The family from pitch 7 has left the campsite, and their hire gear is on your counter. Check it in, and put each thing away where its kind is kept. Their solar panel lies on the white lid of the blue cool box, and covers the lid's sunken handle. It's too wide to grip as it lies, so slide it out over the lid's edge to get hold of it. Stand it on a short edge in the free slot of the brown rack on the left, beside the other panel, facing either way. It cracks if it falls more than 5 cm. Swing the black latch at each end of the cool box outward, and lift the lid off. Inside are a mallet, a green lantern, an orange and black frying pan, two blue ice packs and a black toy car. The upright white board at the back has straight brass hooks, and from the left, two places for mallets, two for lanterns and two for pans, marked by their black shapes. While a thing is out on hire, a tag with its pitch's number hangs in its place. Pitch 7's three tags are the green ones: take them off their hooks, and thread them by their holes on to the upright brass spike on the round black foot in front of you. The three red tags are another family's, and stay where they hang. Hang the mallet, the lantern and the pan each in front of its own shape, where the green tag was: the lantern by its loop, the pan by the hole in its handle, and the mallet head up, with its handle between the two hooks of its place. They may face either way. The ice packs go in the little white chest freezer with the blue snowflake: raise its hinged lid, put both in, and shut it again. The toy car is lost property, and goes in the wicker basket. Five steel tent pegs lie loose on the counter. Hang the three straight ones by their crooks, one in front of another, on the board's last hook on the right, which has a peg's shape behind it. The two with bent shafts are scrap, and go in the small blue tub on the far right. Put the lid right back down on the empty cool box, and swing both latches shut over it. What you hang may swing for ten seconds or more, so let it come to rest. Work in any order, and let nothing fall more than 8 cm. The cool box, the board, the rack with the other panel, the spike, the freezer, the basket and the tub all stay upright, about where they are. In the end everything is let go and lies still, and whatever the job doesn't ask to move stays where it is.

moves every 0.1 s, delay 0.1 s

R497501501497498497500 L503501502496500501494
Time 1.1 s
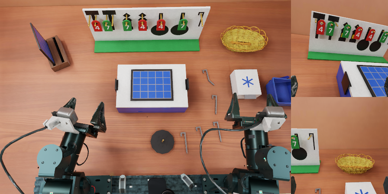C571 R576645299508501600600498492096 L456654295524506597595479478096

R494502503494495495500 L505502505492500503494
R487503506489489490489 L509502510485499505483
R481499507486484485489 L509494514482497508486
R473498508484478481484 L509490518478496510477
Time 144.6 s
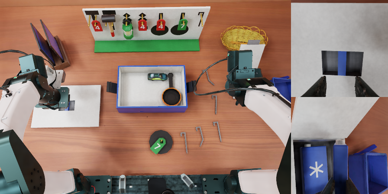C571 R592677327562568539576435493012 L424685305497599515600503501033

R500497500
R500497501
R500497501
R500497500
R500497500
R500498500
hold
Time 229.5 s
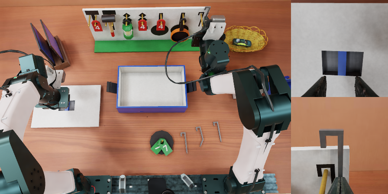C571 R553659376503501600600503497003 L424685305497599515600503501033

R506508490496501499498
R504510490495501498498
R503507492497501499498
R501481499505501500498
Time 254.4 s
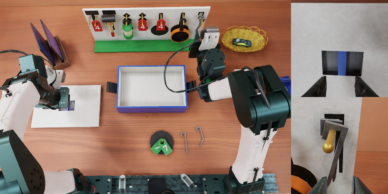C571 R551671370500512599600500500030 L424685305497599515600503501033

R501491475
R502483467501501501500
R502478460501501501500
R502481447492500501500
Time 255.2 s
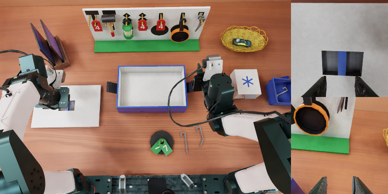C571 R552676336497545589600494506030 L424685305497599515600503501033

R498490433476497504500
R496491434475497505500
R495492436475497505500
R492486441476497506500
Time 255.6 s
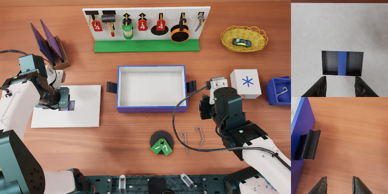C571 R555679308498577564599493512030 L424685305497599515600503501033

R491485442477498506500
R490488444477498506500
R491491445477499506500
R491500460480500505500
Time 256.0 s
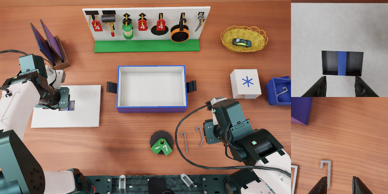C571 R555680284497594533598496519030 L424685305497599515600503501033

R490507474484500504500
R492513489488501502500
R495518494489501500500
R497512498494502500500
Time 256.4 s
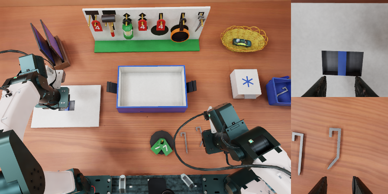C571 R554684276497599516598500521030 L424685305497599515600503501033

R499506497496502501500
R499501498
R498500499
hold
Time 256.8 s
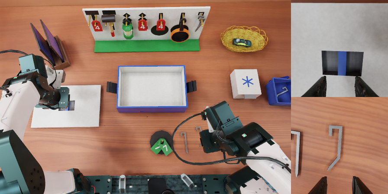C571 R553686275498599512598500521030 L424685305497599515600503501033

hold
hold
hold
hold
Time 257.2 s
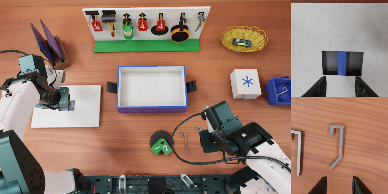C571 R553686275497599511598501521030 L424685305497599515600503501033

hold
hold
R500508504498501498500
R498516508495502497500
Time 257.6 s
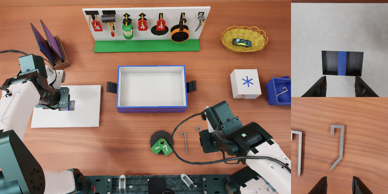C571 R553687275497599511598501520030 L424685305497599515600503501033

R499520510493502496500
R500519508493502496500
R499513509496502497500
R499509511498502498500
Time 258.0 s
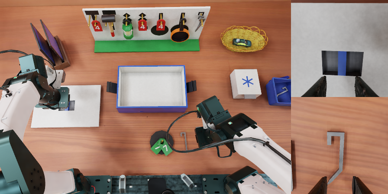C571 R552694277501600501598499519030 L424685305497599515600503501033

R498505511499502499500
R498503511
R498502510500501499500
R499503509
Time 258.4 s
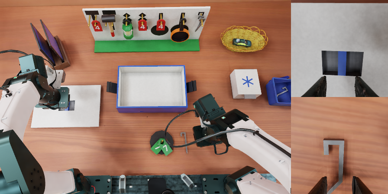C571 R552698278503600497598497518030 L424685305497599515600503501033

R499504508499501499500
R499504508
R499501508
R500501506
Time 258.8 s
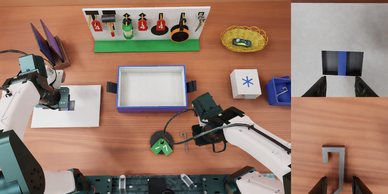C571 R552700278504600495598497517030 L424685305497599515600503501033

R500501505
R500501505
R500501504
R500501505
R500501505
R500501504
R500501504
R500501505
R500501504
R500501504
R500501504
R500501505500500500470
R500501505500500500470
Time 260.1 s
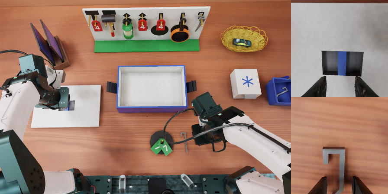C571 R551700279504600496599497517020 L424685305497599515600503501033

R500501502500500500491
hold
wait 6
R501492501497499498498
R501483500494499497498
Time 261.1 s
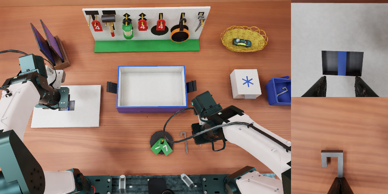C571 R551700280504600496599497516004 L424685305497599515600503501033

R501464503490499495498
R500450508488500494498
R510450517493503495498
R521458521497506496498
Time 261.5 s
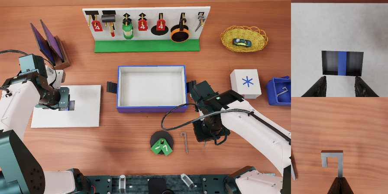C571 R553689279511597480598492516004 L424685305497599515600503501033

R542472525504511496498
R557483529509513496498
R570488531513515495498
R573487534516514494498
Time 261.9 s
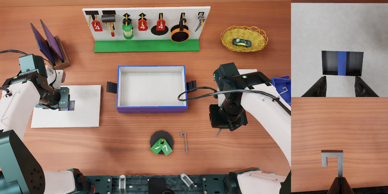C571 R566682287508597478599490496004 L424685305497599515600503501033

R574485536517514493498
R575484534516514493498
R575485533515514493498
R574488531513515494498
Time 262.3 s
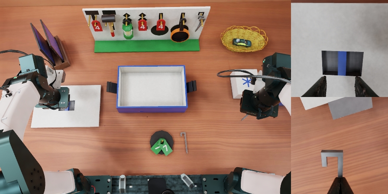C571 R591679299508600495595491470004 L424685305497599515600503501033

R573489530512515495498
R572488531513516495498
R567489530513516496498
R562489529513516497498
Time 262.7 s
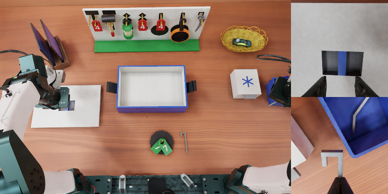C571 R617677310514599507585491448004 L424685305497599515600503501033

R547501523508512500498
R535513519503510503498
R518528512497506506498
R509537508494504507498
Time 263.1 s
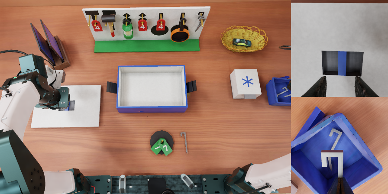C571 R632681317514598510578495437004 L424685305497599515600503501033

R504532505494502506498
R504524505496502504498
R505508506
R505498506
